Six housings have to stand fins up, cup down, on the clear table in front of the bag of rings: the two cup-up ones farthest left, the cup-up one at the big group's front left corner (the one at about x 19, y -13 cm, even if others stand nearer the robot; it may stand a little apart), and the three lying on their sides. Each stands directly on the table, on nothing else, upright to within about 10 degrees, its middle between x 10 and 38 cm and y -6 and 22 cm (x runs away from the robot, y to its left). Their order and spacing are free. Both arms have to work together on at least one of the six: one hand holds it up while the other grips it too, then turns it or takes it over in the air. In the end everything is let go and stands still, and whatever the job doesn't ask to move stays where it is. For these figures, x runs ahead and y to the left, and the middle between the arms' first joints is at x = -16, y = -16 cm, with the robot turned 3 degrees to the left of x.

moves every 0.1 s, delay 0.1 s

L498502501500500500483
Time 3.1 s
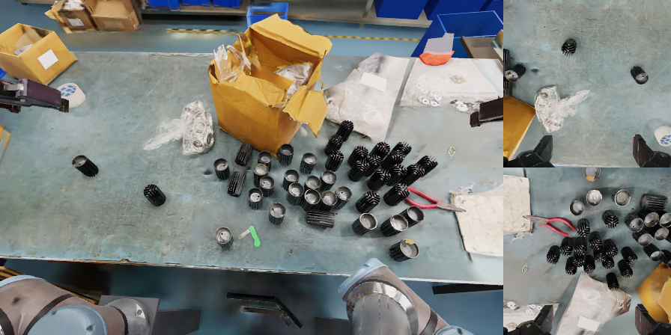C561 R610588322499588547400496505088 L404585332502588548400500503087

L497505501499501500483
L488519505496503501482
L479532509494505501490
L466553515490509502493
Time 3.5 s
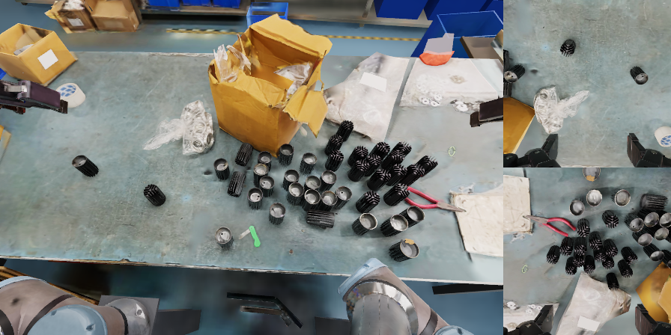C561 R610588322499588547400496505088 L403587333502588547400500503074

L454570519486511503500
L445584523484514503500
L438593525482515504500
L435599525481516504500
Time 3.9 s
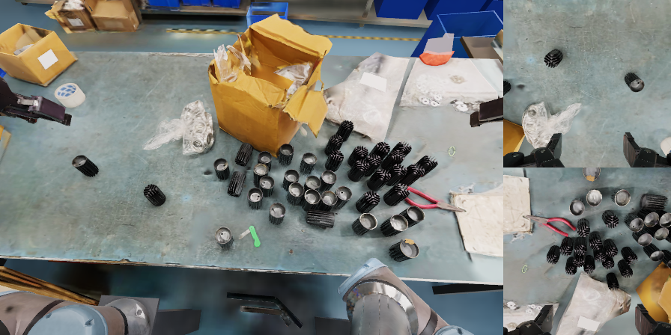C561 R610588322499588547400496505088 L393601337503593537401498512070

L433601526481516504500
L432602525480517503500
L432603526480517503500
L434599525481516503500
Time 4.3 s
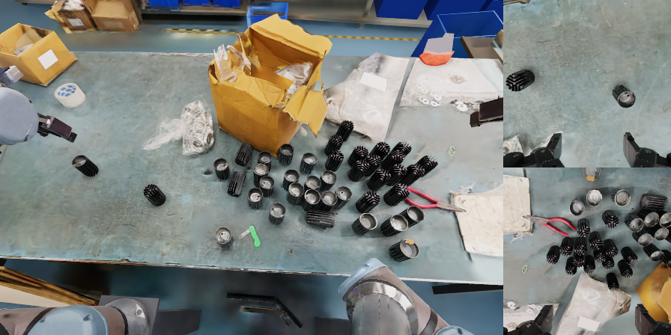C561 R610588322499588547400496505088 L378625344503598522403497526070

L436596525482516503500
L446581521485513503500
L455568517487511503500
L468547512491507502500
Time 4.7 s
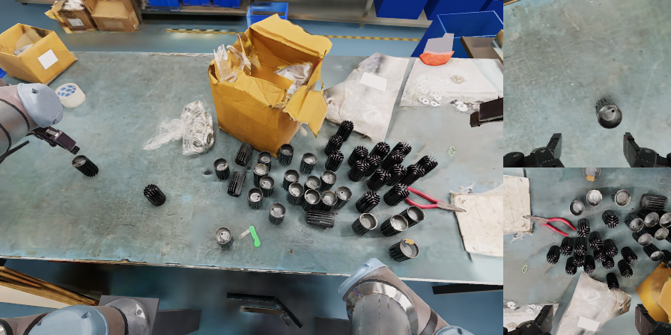C561 R610588322499588547400496505088 L363648351502600506408499538070

L479530508494505501500
L488517504497503501500
L494508503
L497504501
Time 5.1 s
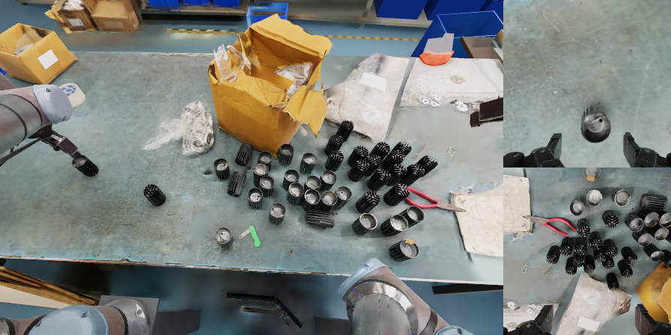C561 R610588322499588547400496505088 L357657353500600500410500543070

L498501501
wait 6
L499503501
L499506501
L498515502
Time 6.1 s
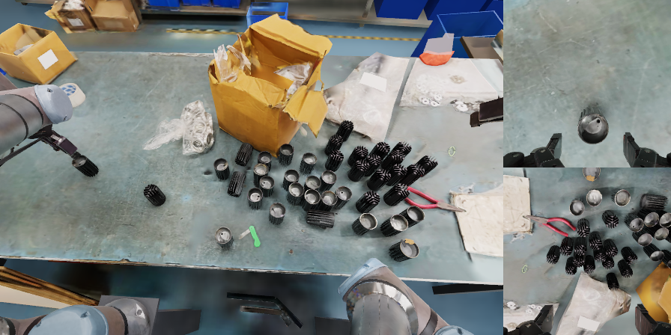C561 R610588322499588547400496505088 L357657354500600500410500543070

L497524502
L498535501
L499543500
L500544500
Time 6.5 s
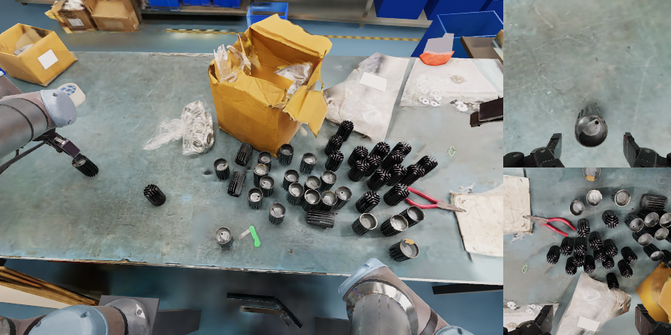C561 R610588322499588547400496505088 L356662354500600500410500543070

L500543499
L500533499
L500524499
L500515499499500500460
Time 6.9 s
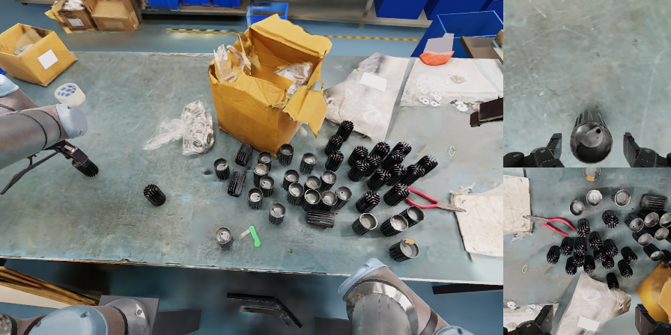C561 R610588322499588547400496505088 L356672355500600500410500543070

L501508499499500500460
L501504499499500500460
L501502499
L501501499500500500460
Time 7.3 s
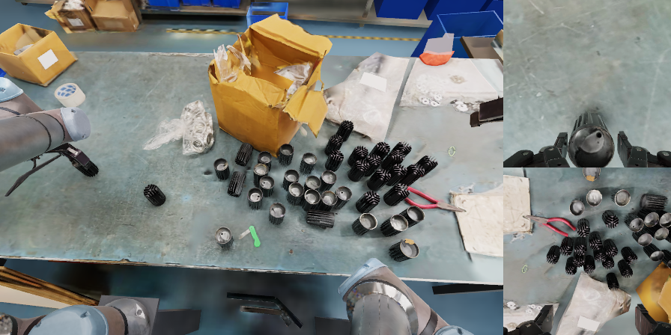C561 R610588322499588547400496505088 L356674355500600500410500543053

L501501499500500499460
L501501499500500499460
L501501499500500499460
hold
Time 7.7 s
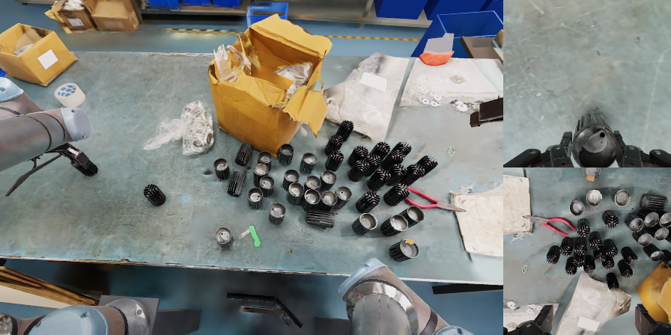C561 R610588322499588547400496505088 L356674355500600500410500543048

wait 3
R497501500 L501496499
R494502500501499500500 L501491499
R478507499504496502500 L504476498499500498490
R462511498507493503500 L506461498499500497490
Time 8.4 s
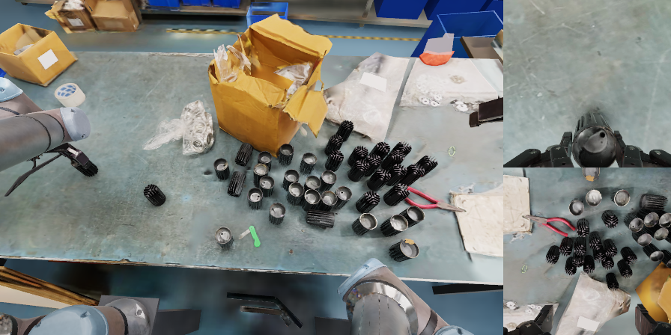C561 R609588322499588547400496505088 L356674354500600500410500543048

R437518496511489505500 L522455495495501490490
R417524495514486506500 L537455491491502482490
R401529494517483508500 L563457485484504470490
R390532493519481508500 L583459481479505460490
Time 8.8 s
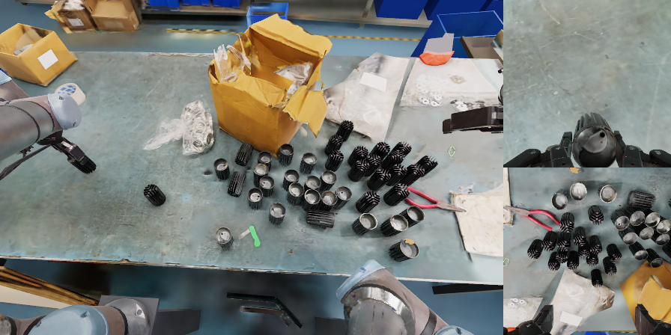C561 R596592322492584554400493497088 L360665353507600495411509544048

R384533492520480509500 L600459477475506453490
R381534492520479509500 L610459475472506447490
R380534491520479510500 L615457474471506445490
R379534490520479510500 L618456474470506443490
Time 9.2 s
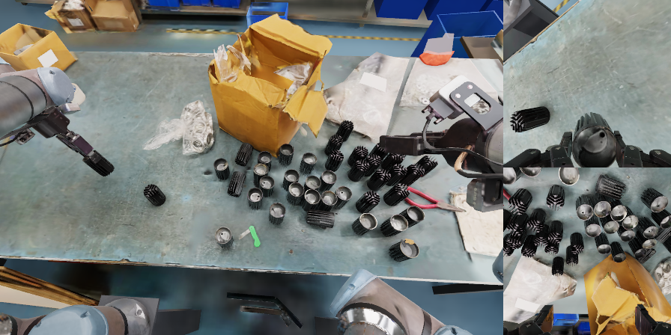C561 R569600322478573564403489479088 L382656347541588474423548542048

R378534489520479510500 L618455474469506443490
R377534488520479510500 L618455475469506442490
R377535487520479510500 L616456476469505443490
R376535486520479510500 L614456478470505444490
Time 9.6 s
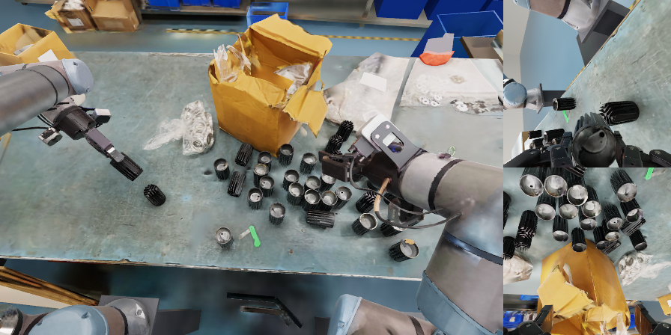C561 R541608322462560570409487461088 L411646338571550450458587527048

R375535485521479511500 L602461481473504450490
R371536484521478511500 L591465484476503456490
R367538484522477511500 L567474489482502467490
R361540482523476512500 L548482493487501477490
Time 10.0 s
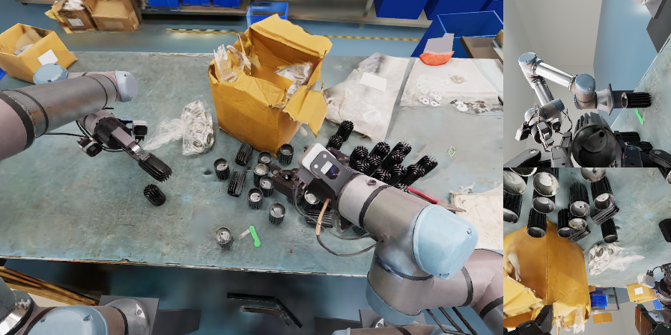C561 R516614321448546571417489446088 L436637332580502440500600504048

R359542482523476512500 L529489497492500486490
R358542481524476512500 L516494499495500493490
R367541485521478511500 L508497500498500496490
R380539489518481510500 L504498501
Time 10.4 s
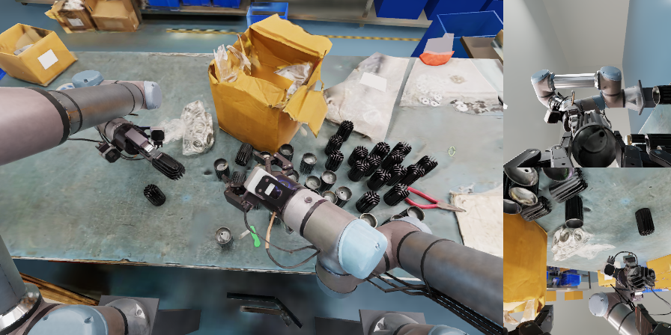C561 R487621320433530567428494431088 L444634330578485440515599495048

R403532499513487507500 L502499501
R421525510508492505500
R437519518505495503500
R447514524503498501500
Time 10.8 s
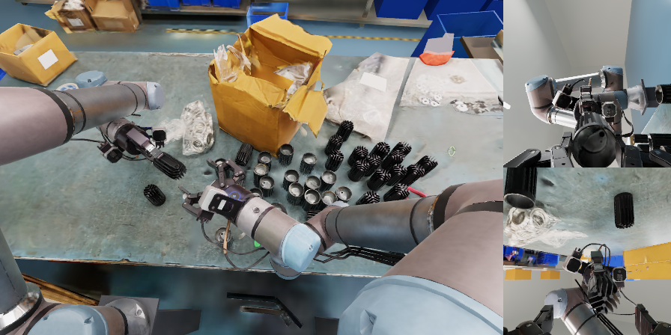C561 R462629321423518561438499422088 L445633330578484440516599494048

R460510521
R470507518
R481505512
R488503507
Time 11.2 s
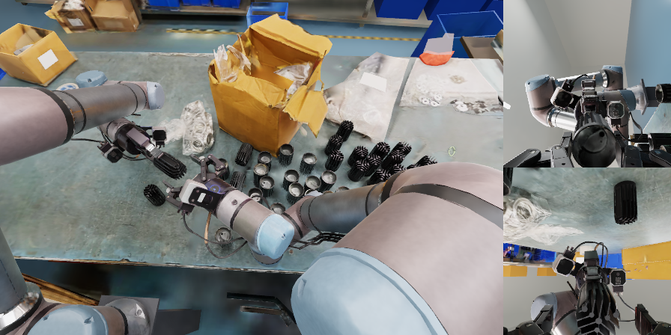C561 R451632326422516561439500421088 L445633331578484440516599495048

R494502504500500500460
R498501501500500500460
R500501500500499500460
hold
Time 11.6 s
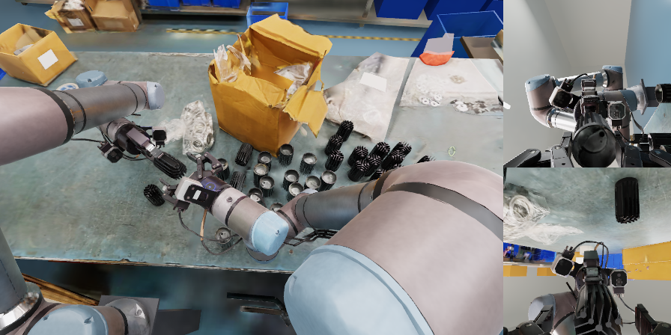C561 R449632327422516561439500421080 L445633331578484440516599495048

R501501499499500500460
R501501500500500500460
R502501501500501500460
R502501501500501500460
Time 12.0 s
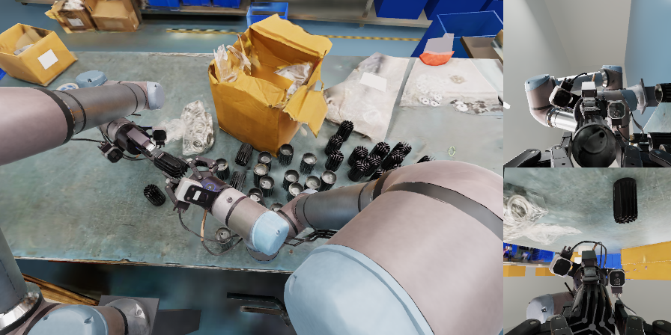C561 R449632327421516560439500420048 L445633331578484440516599495048

R502501501500501500460
hold
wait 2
L499499499500500500518
L499500499500500500518
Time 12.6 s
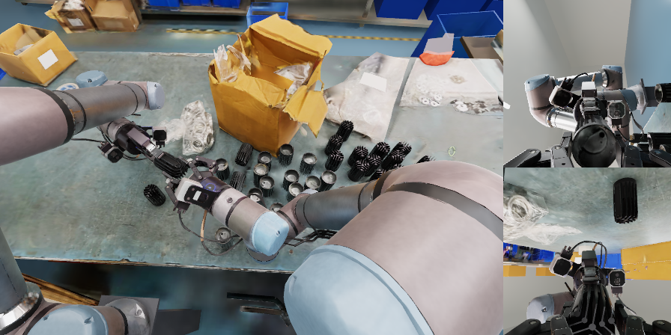C561 R449632327422516560439500421048 L445633331578484440516599495048

L499500499500500500518
L499500500500500500518
R501503501497501497490 L492501504500500500518
R500506499495501495490 L486502509
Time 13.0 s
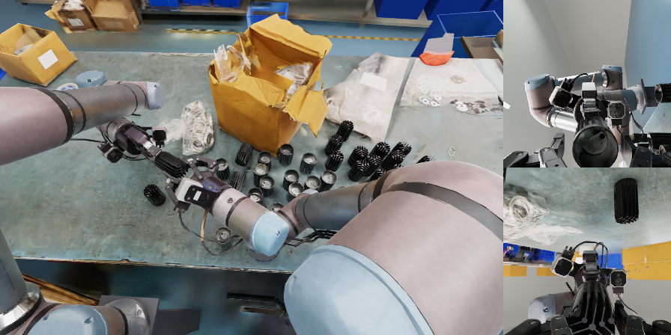C561 R450632327422516560439500421048 L445633331578484440516599495065

R500516495487502486490 L471505520
R500525490480503478490 L459508530499500501500
R500538484470505466490 L448511537497500502500
R501547480463506458490 L441512542496501503500
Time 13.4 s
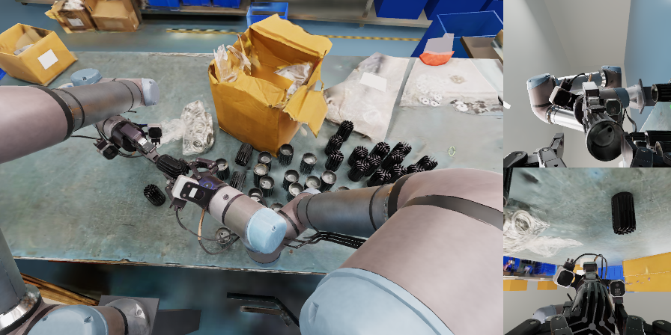C561 R449636327425529559437498422048 L440634335578484440516599495066

R502552477458507453490 L445511539496501503500
R504542479465506460490 L459509529497501502500
R505545476462507456490 L466508524497501502500
R506547473459507453490 L477505515
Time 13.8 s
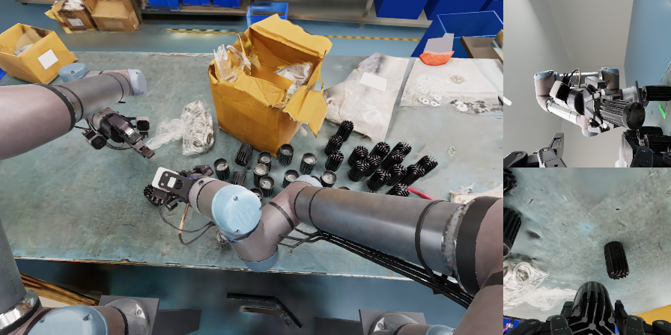C561 R449647323442566548433496426048 L427637344578485440513599492066

R506550472456508450490 L485504510
R506549473458507452490 L491502506
R506549474460507454490 L496501503
R506547478468506463490 L498501502
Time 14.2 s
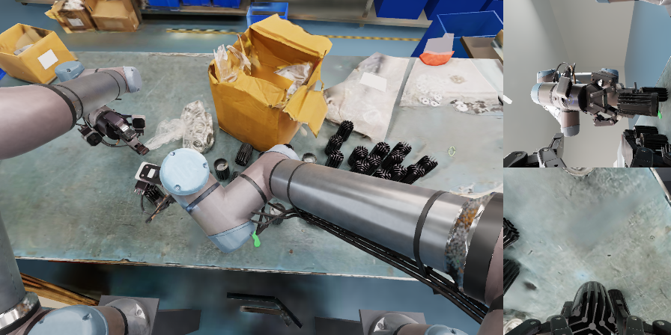C561 R449658318472593525428496431048 L423638347578485440512599491066

R505544482476504472490
R504538488485503482490
R502534493492501490490
R501525496496501495490
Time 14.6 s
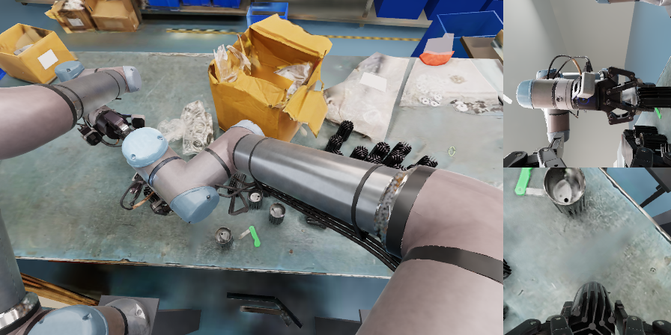C561 R450669314497600503424499435048 L423638348578484440512599490066

R500518498498500498490
R500511499
R499506500
R500503500
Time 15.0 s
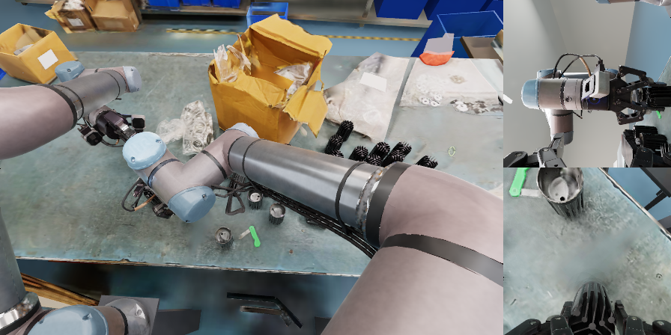C561 R450674313500600500424500435048 L423638348578484440512599490066

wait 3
R500501500
R500502500
R500502500
R500503500
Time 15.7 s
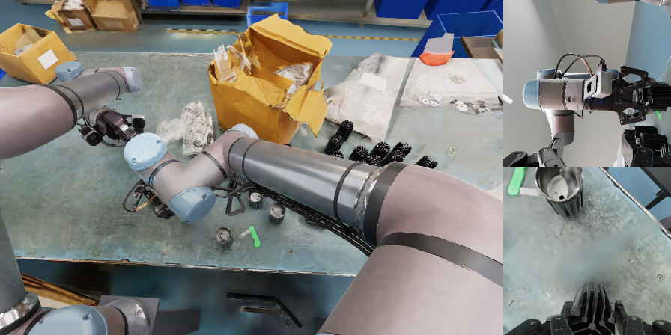C561 R450675313500600500424500435048 L423638348578484440512599490066

R500503500
R500502500
R500503500
R500503500
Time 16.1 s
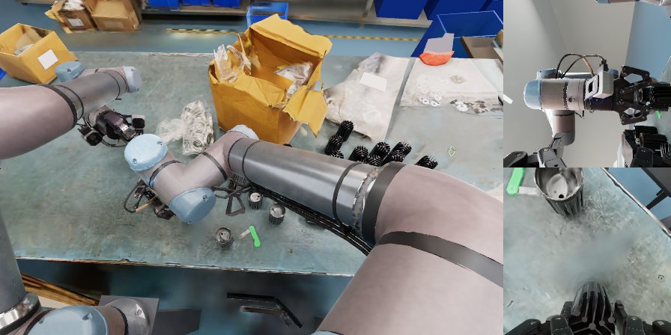C561 R450676313500600500424500435048 L423638348578484440512599490066

R500503500
R500503500
R500503500
R500502500
